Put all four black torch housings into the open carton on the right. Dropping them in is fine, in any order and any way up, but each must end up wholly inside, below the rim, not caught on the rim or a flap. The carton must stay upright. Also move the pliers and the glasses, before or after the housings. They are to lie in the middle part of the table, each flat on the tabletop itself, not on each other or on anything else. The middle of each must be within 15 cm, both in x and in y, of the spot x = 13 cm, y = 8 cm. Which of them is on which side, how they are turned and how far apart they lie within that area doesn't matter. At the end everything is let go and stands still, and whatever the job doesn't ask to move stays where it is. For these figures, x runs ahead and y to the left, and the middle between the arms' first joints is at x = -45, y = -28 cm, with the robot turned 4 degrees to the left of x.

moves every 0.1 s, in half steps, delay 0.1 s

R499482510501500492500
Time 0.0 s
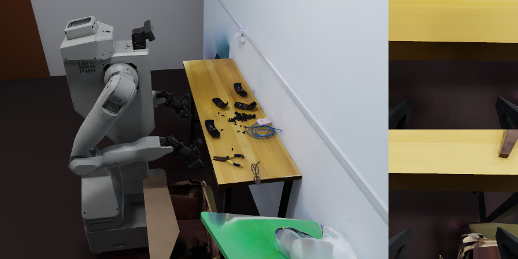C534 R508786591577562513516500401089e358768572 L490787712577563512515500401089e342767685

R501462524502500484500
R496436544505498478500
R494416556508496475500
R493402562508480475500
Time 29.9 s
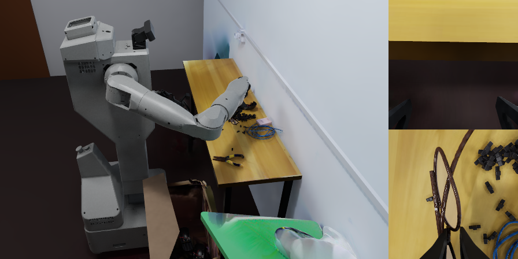C534 R546753649480597511591514539014e510702546 L490787712577563512515500401089e342767685

R476492630500482498490
R481482633503484496490
R476492628500486498490
R472500625500486500490e516486613
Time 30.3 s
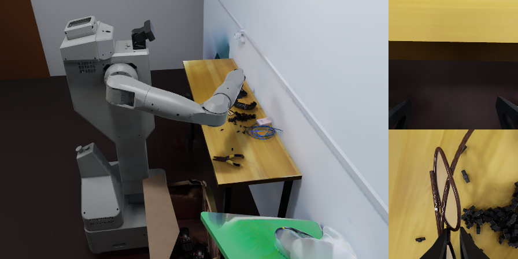C534 R542753673480598509587514547014e516699566 L490787712577563512515500401089e342767685

R471506621500486500490e510486615
R473506619500488498490
R477504622502492498490
R474520610
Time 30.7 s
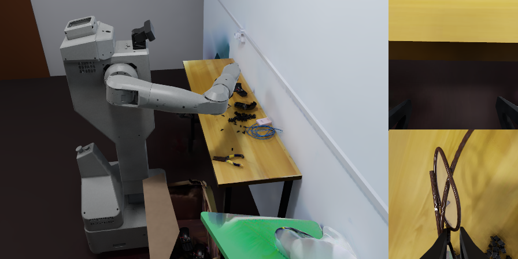C534 R538755695479598506584515553014e518698587 L490787712577563512515500401089e342767685

R474532597
R478540568
R486544544
R492538527
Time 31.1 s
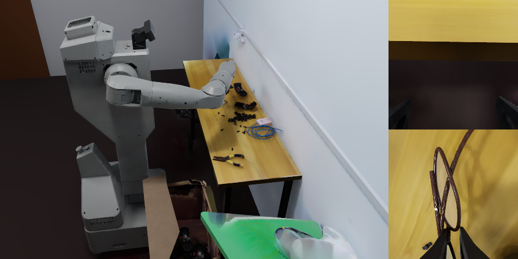C534 R534760711479597507583514554014e515701603 L490787712577563512515500401089e342767685

R499532522
R496526516
R494524511
R493518507
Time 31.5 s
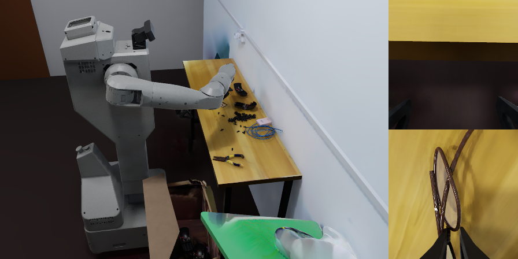C534 R534766714479597507583514553014e514704607 L490787712577563512515500401089e342767685

R495514505
R499508504500498498533
R499504504500498498533
R497502506500498500527
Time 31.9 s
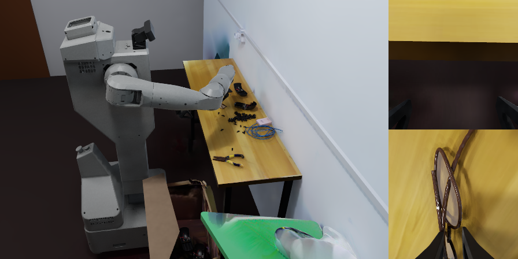C534 R534768714479597507583514554029e513705607 L490787712577563512515500401089e342767685

R497502506500498500507
R497502504
R497502504
hold
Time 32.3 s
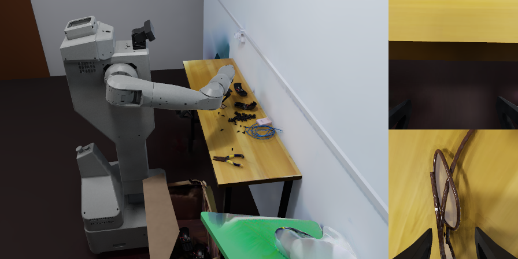C534 R534768714479598507583514554045e513705608 L490787712577563512515500401089e342767685

hold
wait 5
R500480498
R502458498
R521432493501490496500
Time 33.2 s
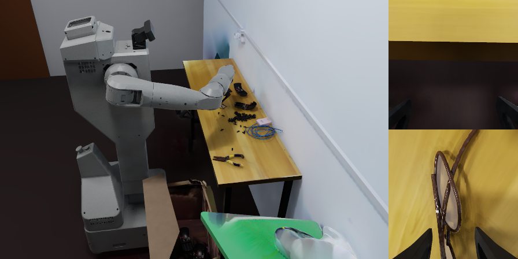C534 R533767715479597506582515555045e513704608 L490787712577563512515500401089e342767685

R542412490501482492500
R578428479500468486511
R605454470499456480511
R614484466499452478519
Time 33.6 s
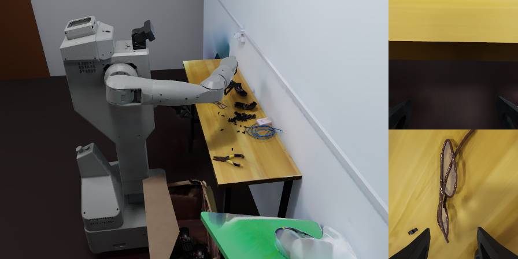C534 R543754712484599503571509570052e515695609 L490787712577563512515500401089e342767685

R601502468499452482513
R588506476500460486516
R579502481502468486511
R561500486503480490511e497514506
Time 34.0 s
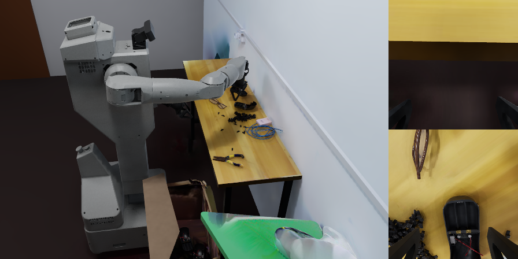C534 R563755705496600499546503589074e516692610 L490787712577563512515500401089e342767685

R548498487501488494506e495518505
R521502495
R503508496
R494502503
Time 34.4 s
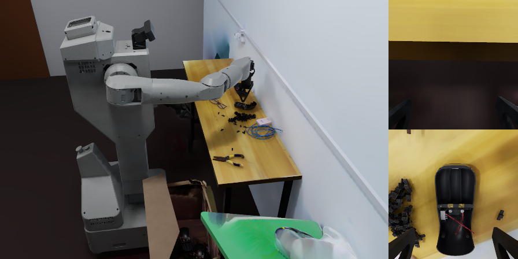C534 R572754703501600500539500592082e515693610 L490787712577563512515500401089e342767685

R495498503
hold
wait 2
R498522502500498500495
R495544503500496500495
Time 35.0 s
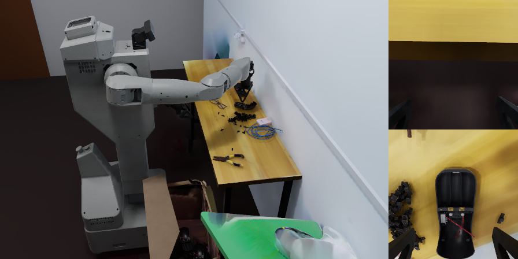C534 R571755703501600500538500592081e515694611 L490787712577563512515500401089e342767685

R494554503
R494556499
R498542500e491538505
R502530500e491534505
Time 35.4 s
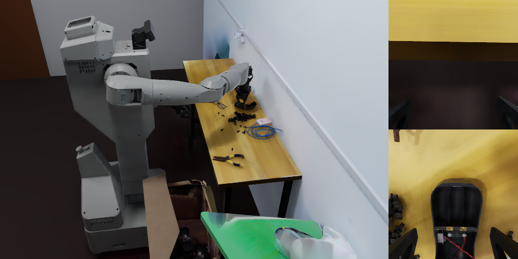C534 R570764704501600499537500593077e514698612 L490787712577563512515500401089e342767685

R498528502
R498530500
R500520500
R502512500
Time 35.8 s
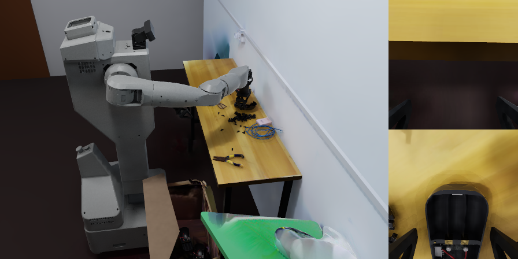C534 R570769704500600499537500593077e513702612 L490787712577563512515500401089e342767685

R502506498502500500460
R502504500500500500460
R502502498500500500460
R502502498500500500460
